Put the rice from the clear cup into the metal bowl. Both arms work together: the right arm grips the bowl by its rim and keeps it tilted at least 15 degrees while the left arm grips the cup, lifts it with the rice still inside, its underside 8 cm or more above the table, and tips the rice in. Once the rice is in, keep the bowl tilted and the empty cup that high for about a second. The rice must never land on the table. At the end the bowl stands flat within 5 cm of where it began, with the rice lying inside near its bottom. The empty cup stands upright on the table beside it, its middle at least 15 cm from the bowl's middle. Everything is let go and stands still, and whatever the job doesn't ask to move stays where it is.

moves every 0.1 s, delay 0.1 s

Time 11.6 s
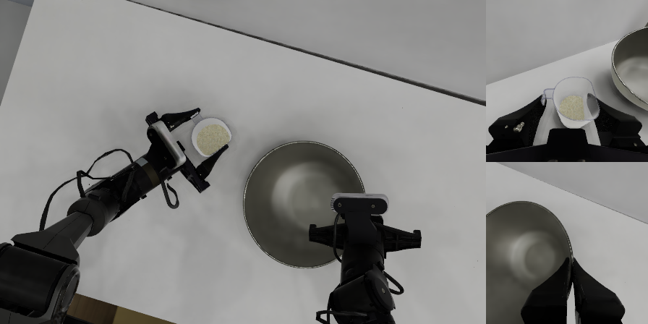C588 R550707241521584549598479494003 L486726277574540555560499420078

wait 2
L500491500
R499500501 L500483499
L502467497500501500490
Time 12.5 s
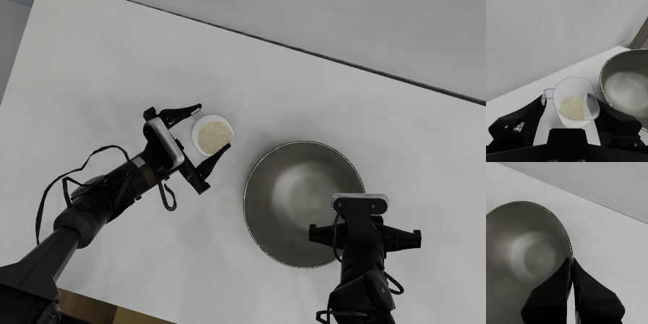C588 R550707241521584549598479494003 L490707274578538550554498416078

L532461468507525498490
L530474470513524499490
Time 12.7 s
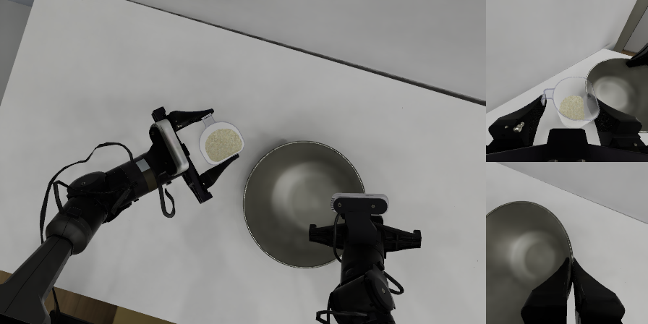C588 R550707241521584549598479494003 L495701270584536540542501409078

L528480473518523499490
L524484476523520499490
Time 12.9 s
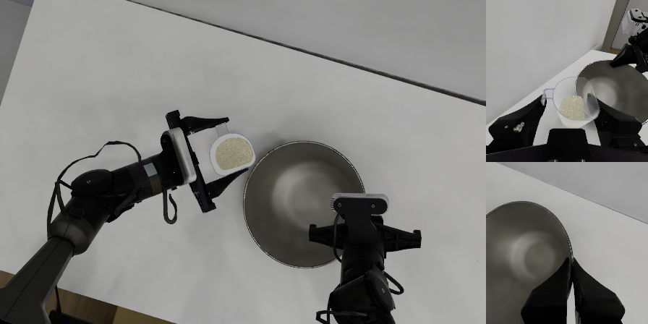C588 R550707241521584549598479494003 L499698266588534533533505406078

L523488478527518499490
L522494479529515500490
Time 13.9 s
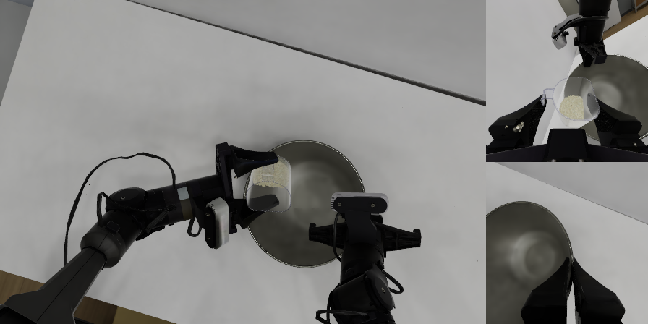C588 R550707242521584550598479494003 L514695253595520522505562422078

hold
hold
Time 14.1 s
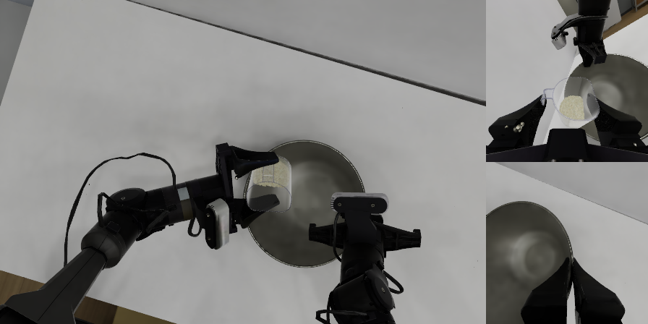C588 R550707242521584550598479494003 L514695253595520522505563422078

hold
hold
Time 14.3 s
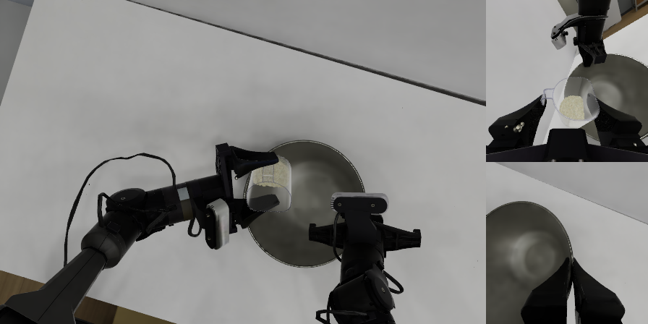C588 R550707242521584550598479494003 L514695253595520522505563422078

hold
hold
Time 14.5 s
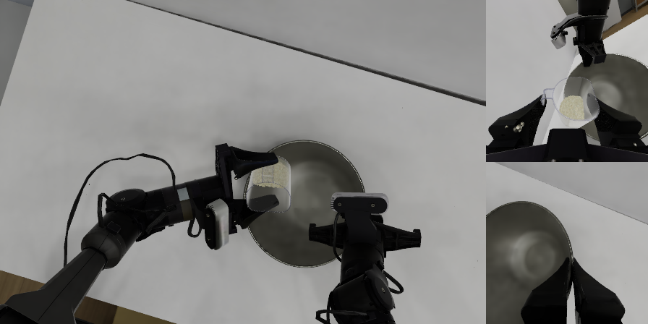C588 R550707242521584550598479494003 L513695253595520522505562422078

hold
L504500501508502501490
L509500503517503503490
L515500506531506507490
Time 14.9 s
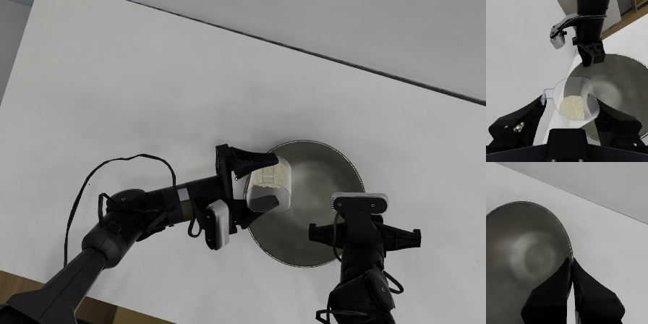C588 R550707242521584550598479494003 L514696252596520522504565424078

L520498509540507509490
L521499510547508511490
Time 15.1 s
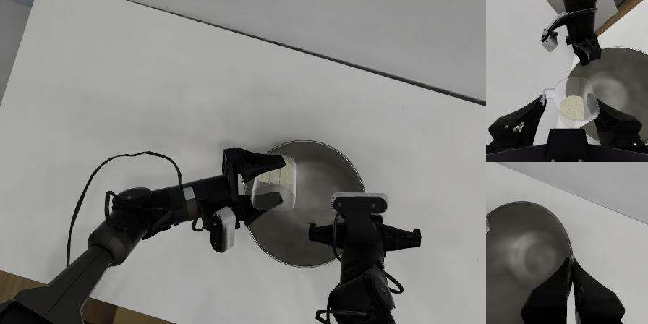C588 R550707242521584550598479494003 L517696253596519521499577436078

L521502511550507512490
L515502509552507513490
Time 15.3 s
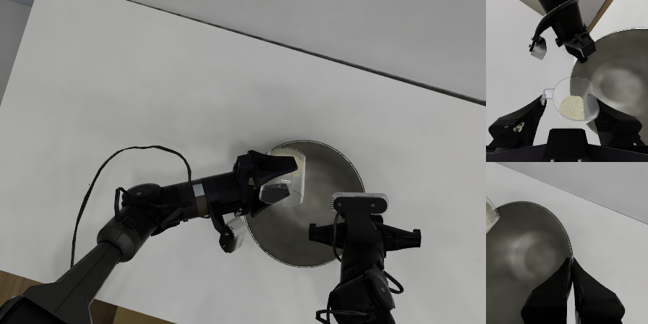C588 R550707242521584550598479494003 L521696254596518521490593466078

L509501507553508513490
L503500506553508513490
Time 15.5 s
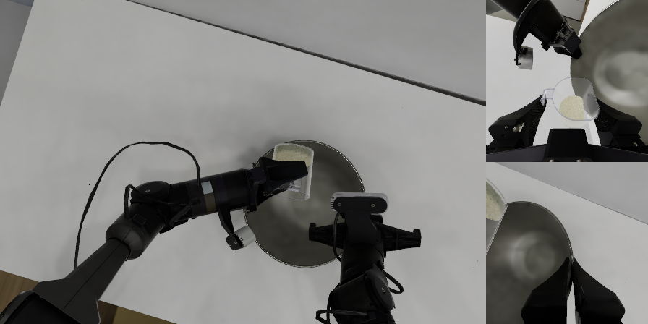C588 R550707242521584550598479494003 L523696255596518521484598487078

L501500505553508513490
L500501504551508513490
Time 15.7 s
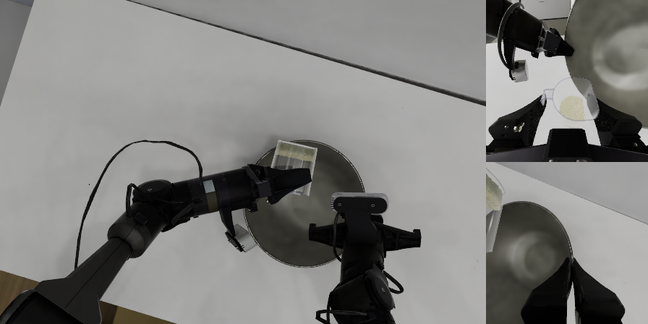C588 R550707242521584550598479494003 L523696255596518521478596517078

L500501504550508513490
L500500504542506511490
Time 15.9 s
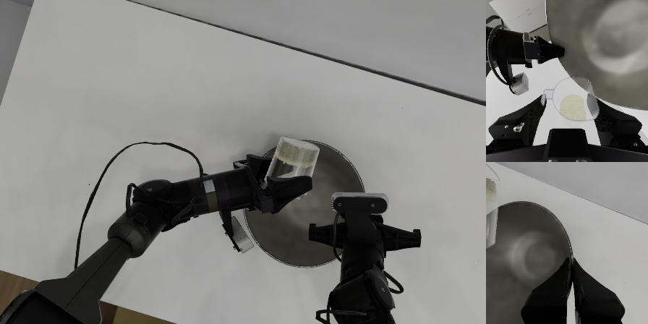C588 R550707242521584550598479494003 L523696255596518521473583550078

L500501503535505509490
L500501503521503507490
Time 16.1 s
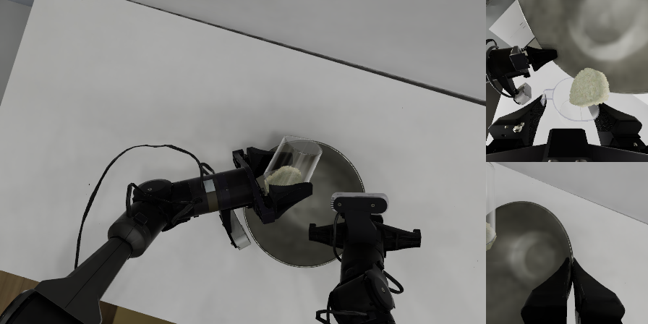C588 R550707242521584550598479494003 L523696255596518522472569567078

L500501503511502504490
L500501503504500503490
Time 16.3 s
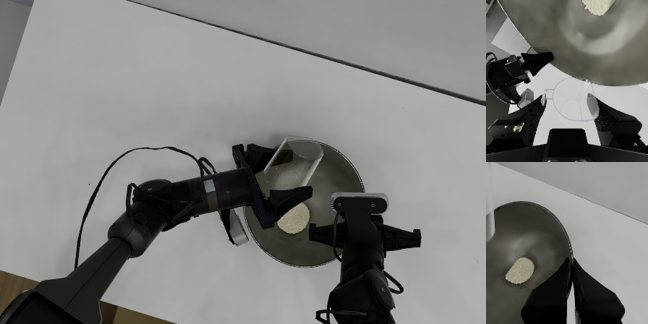C588 R550707242521584550598479494003 L523696255596518522472564571078

L500501502502500502490
L500502502502500502490
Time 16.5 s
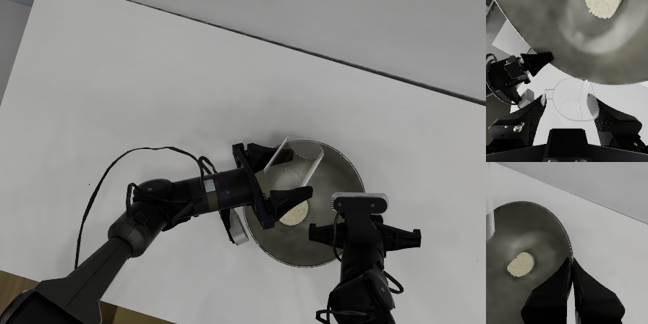C588 R550707242521584550598479494003 L523696256596518522472563572078

L500502502
L500501502
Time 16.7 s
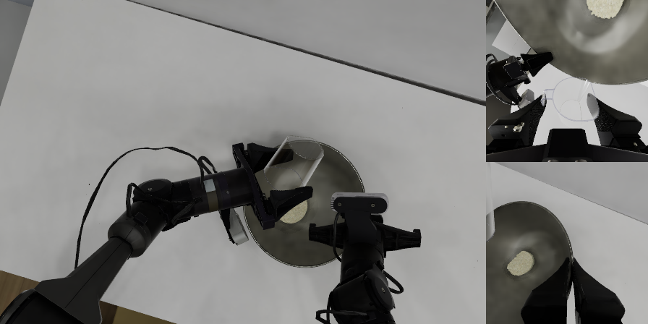C588 R550707242521584550598479494003 L523696256596518522472562573078

hold
hold
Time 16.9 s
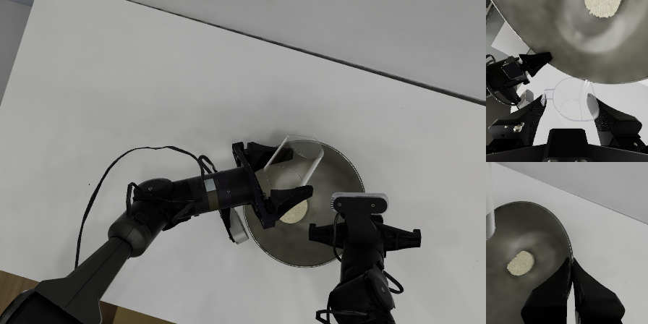C588 R550707242521584550598479494003 L523696256596519522471562573078

hold
hold
